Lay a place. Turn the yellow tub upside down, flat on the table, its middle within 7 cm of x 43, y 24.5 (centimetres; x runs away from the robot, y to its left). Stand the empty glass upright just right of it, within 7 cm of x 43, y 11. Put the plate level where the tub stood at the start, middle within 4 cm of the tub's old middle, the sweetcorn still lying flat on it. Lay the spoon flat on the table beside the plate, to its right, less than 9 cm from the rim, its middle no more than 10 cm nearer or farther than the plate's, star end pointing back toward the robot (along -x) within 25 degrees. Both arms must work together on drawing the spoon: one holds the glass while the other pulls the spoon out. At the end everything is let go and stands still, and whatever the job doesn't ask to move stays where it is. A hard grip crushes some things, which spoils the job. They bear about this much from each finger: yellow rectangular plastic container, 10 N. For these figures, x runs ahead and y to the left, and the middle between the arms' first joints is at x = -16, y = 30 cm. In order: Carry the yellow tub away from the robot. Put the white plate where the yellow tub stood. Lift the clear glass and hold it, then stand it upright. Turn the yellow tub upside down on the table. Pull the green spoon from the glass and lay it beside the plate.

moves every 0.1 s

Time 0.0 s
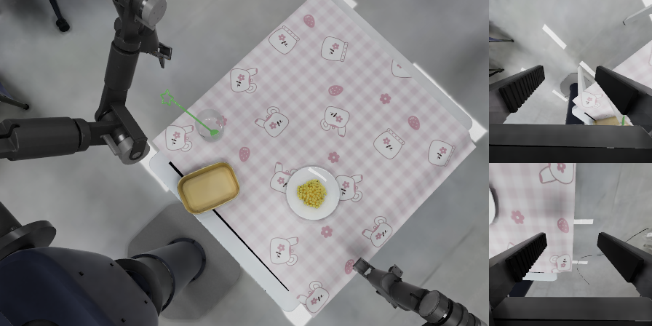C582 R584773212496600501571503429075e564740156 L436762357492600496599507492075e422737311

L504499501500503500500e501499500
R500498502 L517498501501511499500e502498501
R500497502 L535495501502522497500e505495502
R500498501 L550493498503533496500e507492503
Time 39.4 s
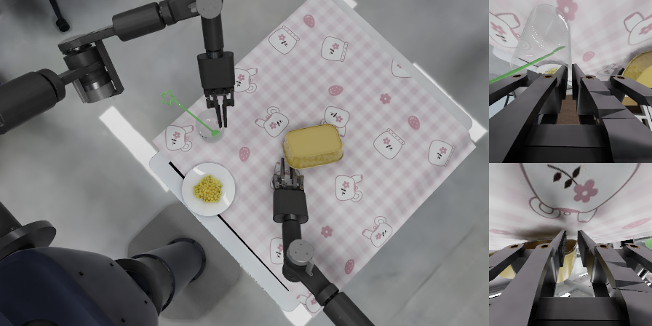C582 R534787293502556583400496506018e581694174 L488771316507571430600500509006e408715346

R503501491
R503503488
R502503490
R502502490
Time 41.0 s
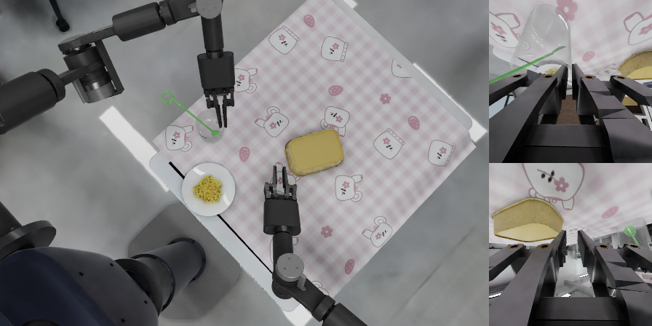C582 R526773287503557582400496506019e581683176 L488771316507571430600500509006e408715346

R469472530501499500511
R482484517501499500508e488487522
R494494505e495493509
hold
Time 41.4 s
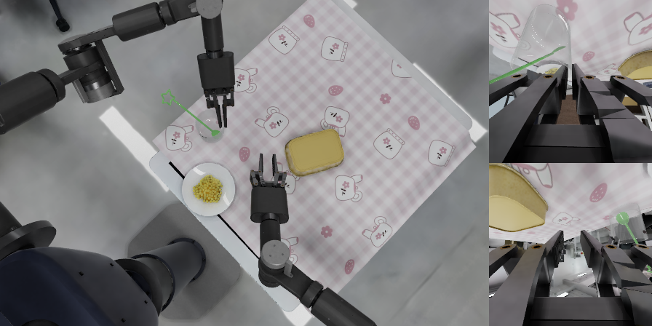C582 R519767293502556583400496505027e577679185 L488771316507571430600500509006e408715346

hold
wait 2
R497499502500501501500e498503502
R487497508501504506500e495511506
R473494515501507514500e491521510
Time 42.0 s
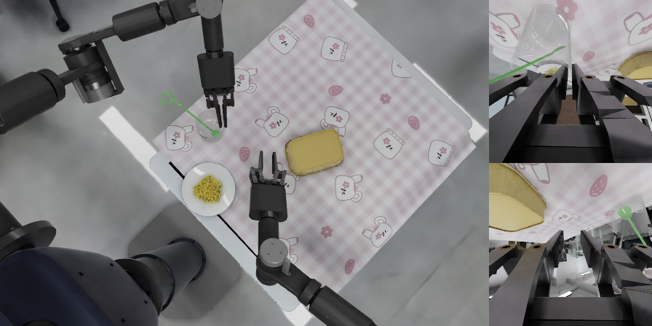C582 R517766296502555583401490510027e576682186 L488771316507571430600500509006e408715346

R460492521501509521500e487531513
R452489525501513526500e481540516
R446487526500515531500e475547518
R442484526498517537500e470552517
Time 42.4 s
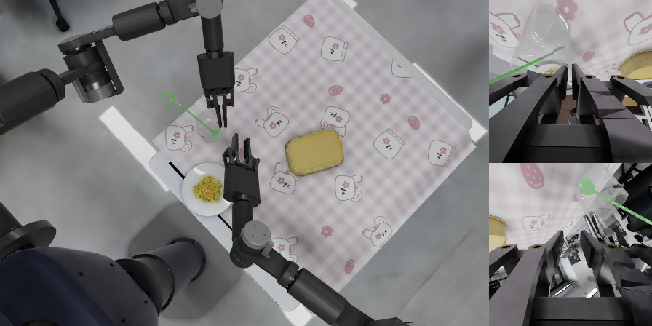C582 R500761305498554584413457526027e570695191 L488771316507571430600500509006e408715346

R446483525496520540500e464554515
R448482524494522544500e458556513
R452483520491522546500e454554510
R459485516489523546500e451551507
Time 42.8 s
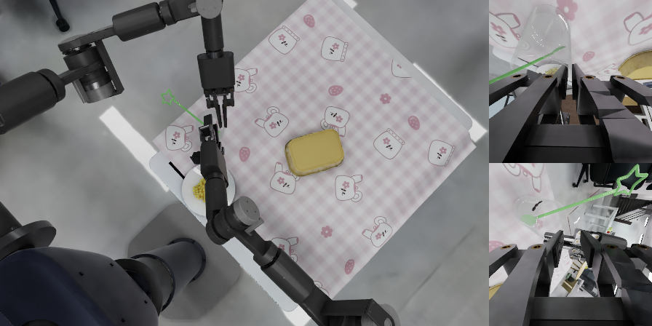C582 R479753316488559580476420555027e551719197 L488771316507571430600500509006e408715346

R466488513487523546500e449546504
R472492510485521545500e449541501
R479495507485520542500e451535499
R483498504485518538500e455529498
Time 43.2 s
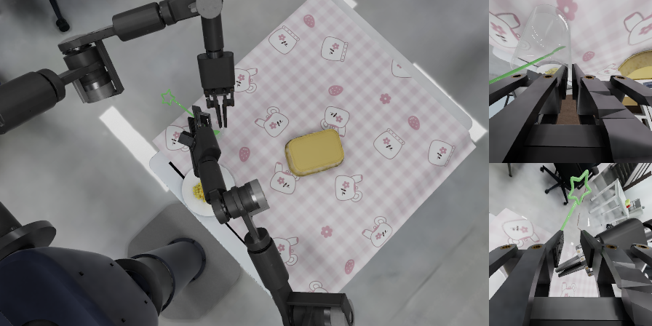C582 R469750319474563573543440567027e532735198 L488771316507571430600500509006e408715346

R486501501486515533500e460523497
R490502500488512527500e467517497
R493502500491509520500e475512498
R496501500494505512500e485506499
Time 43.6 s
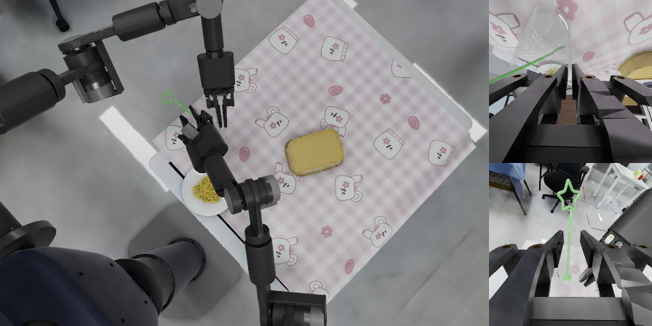C582 R466751319463563568570470565027e520741197 L488771316507571430600500509006e408715346

R498500500498502505500e494502500
hold
hold
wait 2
R498504504
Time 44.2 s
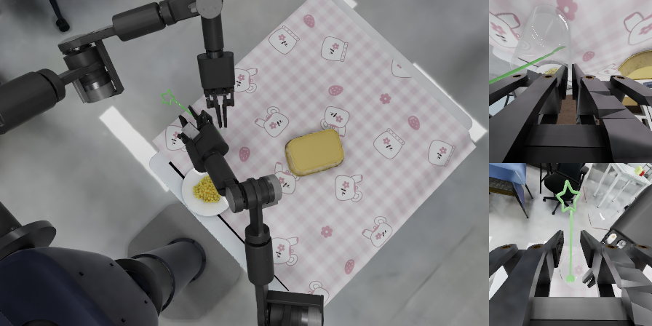C582 R465751320462563568572473564027e519742197 L488771316507571430600500509006e408715346

R495508508
R493510508e508493505
R493510508499499499500e512490506
R497511509
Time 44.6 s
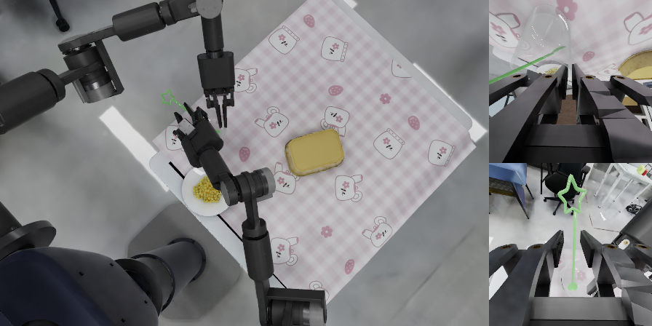C582 R462755323462563568571474565027e520740198 L488771316507571430600500509006e408715346

R495509509
R494509509
R496506505e510491505
R498502501500500500472e513492503
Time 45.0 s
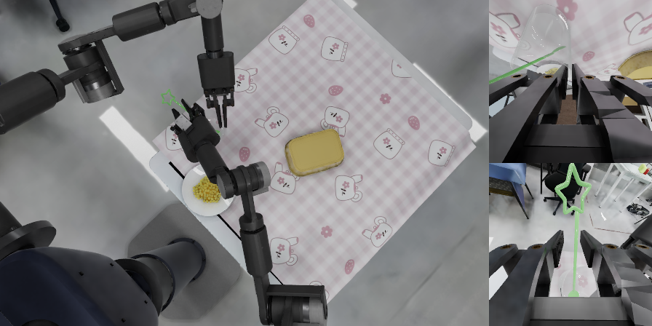C582 R459758326461563567571474565027e520738200 L488771316507571430600500509006e408715346

R502500501500499498472
R501500500500500500483
hold
hold
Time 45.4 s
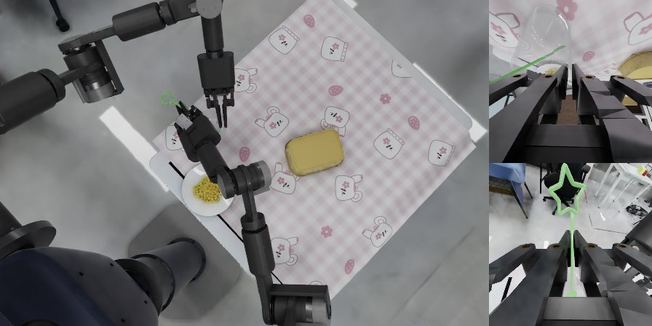C582 R460757326462563568571473565003e522737200 L488771316507571430600500509006e408715346

hold
R498492502
R495483503
R492473504
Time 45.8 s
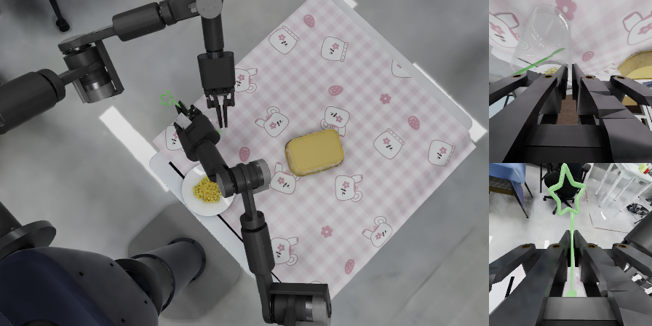C582 R460754326462564567571474565003e522735202 L488771316507571430600499509006e408715346

R491465505e509474518
R489460506e511468521
R490457507
R488455507
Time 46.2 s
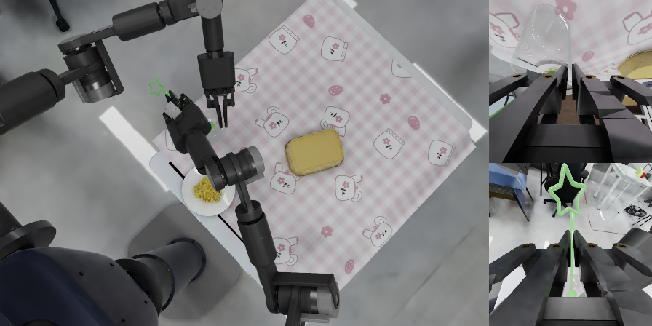C582 R456739329462564567571474565003e524724210 L488771316507571430600499509006e408715346

R487454507
R504454493e520467512
R519454479e538469503
R531464476502494493496
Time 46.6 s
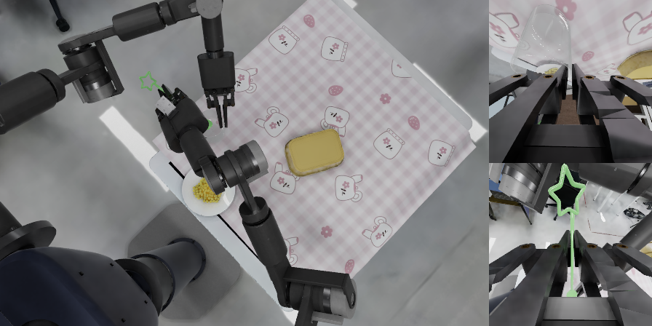C582 R457720324461564566569473567003e530712214 L488771316507571430600499509006e408715346

R530472476503488489496
R519484488502493493496
R508495499e510490499
Re505495500
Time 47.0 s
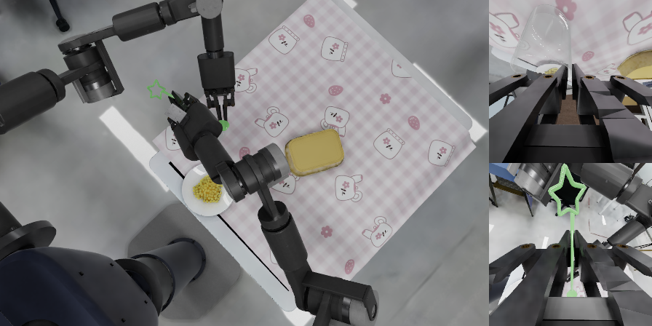C582 R463715319460566564561466572003e538707213 L488771316507571430600499509006e408715346

hold
hold
hold
R501502499500499499496e502500499
R504508496502497495496e507500496
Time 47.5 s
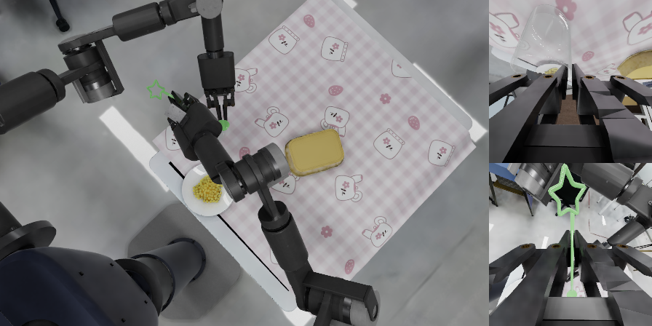C582 R464716319461566564559465573003e539706213 L488771316507571430600499509006e408715346

R510517492504493490496e515500492
R515527487504490486496e522499487
R521535482504487482496e527498484
R525542477505484479496e531498479
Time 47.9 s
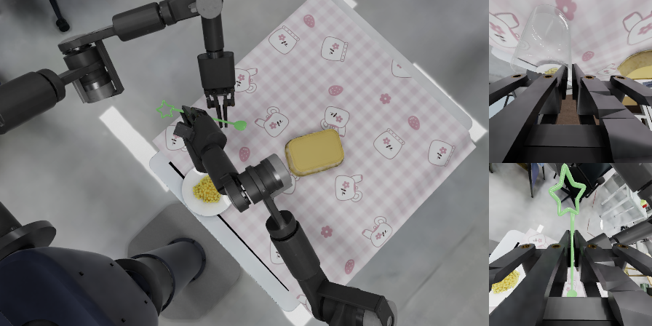C582 R469727313465570562535449578003e548706207 L488771316507571430600499509006e408715346

R529549471504483478496e535497475
R532554464503481477496e536495472
R534556459502479477496e537494469
R535557453500479479496e535492467
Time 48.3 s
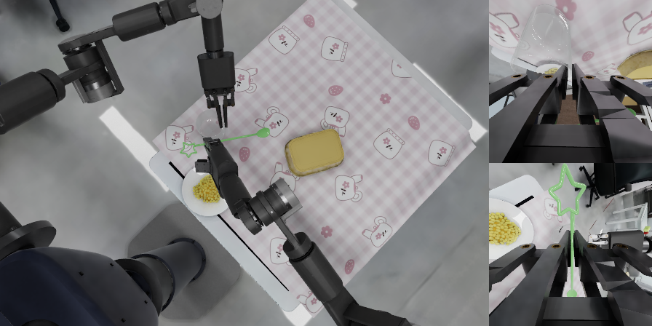C582 R479746300470577557497439580003e561705197 L488771316507571430600499509006e408715346

R536557448498479481496e534491465
R535555445497479482496e531490465
R533550444497481485496e528490465
R529543445497483488496e524490466
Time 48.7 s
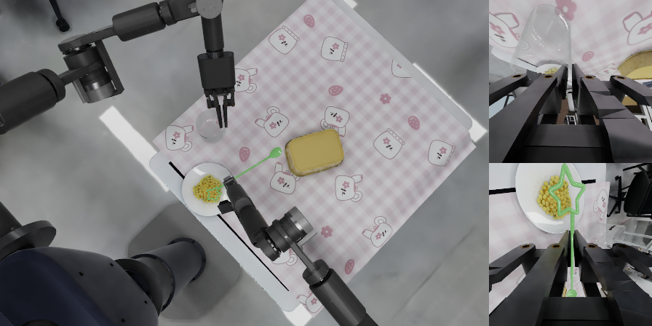C582 R493770274475586545453449572003e574701182 L488771316507571430600499509006e408715346

R525537449496485490496e520491470
R520529456496488492496e515492476
R515520467497491495496e511493481
R508511481498495498496e507496488
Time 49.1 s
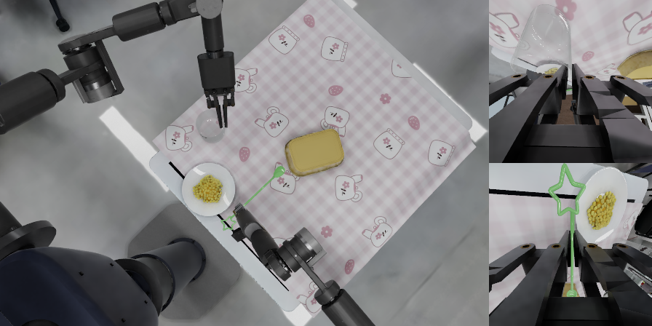C582 R500781259477590537437457565003e580698173 L488771316507571430600499509006e408715346

R504504492e503498495
R501501498
hold
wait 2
R500506500
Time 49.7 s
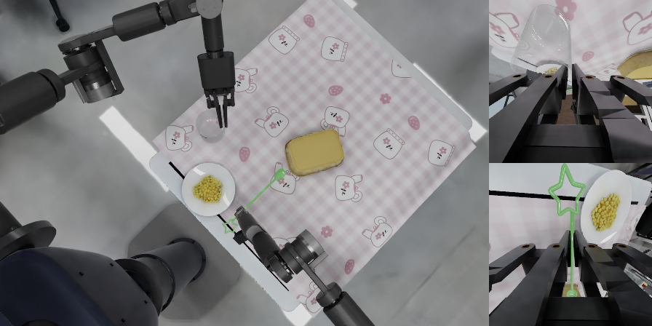C582 R500782257477590536436458564003e581697172 L488771316507571430600499509006e408715346

R501512500
R501515499
R500515499
R499513499e500498502
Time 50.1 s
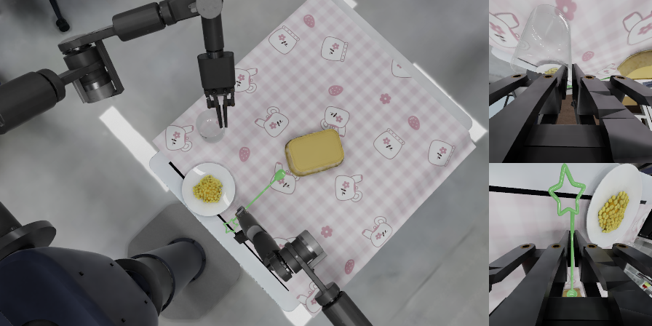C582 R501787257477590536436457564003e580700171 L488771316507571430600499509006e408715346

R499507499501500500514e500494503
R501502500501500499511
R501500500500500499510
hold
